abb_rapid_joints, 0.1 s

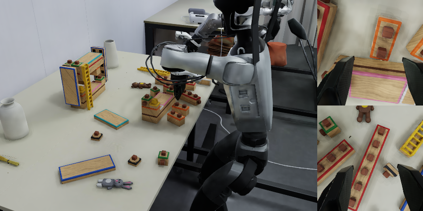R joints -83 -104 79 -5 90 37 18, 303 -269 130, 58 25 -78, 38 -93 -1, 47. L joints -111 29 -93 0 -9 -8 -70, 223 -33 78, -4 -5 -100, -4 100 -5, 54. Camera -87 1000 638, 31 -81 -49, -93 -36 0
T_ROB_R: MoveAbsJ [-82.8,-104.2,79.0,-4.6,90.4,37.3,18.1], vmax, fine, tool0;
T_ROB_R: g_MoveTo 47.2;
T_ROB_L: MoveAbsJ [-110.8,28.8,-93.3,-0.5,-9.2,-7.7,-69.6], vmax, fine, tool0;
T_ROB_L: g_MoveTo 53.8;

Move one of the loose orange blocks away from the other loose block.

T_ROB_R: g_MoveTo 46.8;
T_ROB_L: MoveAbsJ [-109.6,27.2,-96.9,-3.1,-1.4,-12.4,-67.4], vmax, fine, tool0;
T_ROB_L: g_MoveTo 53.9;
